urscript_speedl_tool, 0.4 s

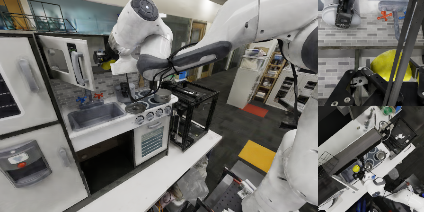R -228 131 618, -57 54 62, -75 -2 -67, 70. Camera 910, 2 48 88, 100 -5 0

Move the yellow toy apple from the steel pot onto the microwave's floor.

speedl(in_tool([-0.094, 0.058, 0.182, -0.04, -0.11, -0.09]), a=5)
rq_move(167)
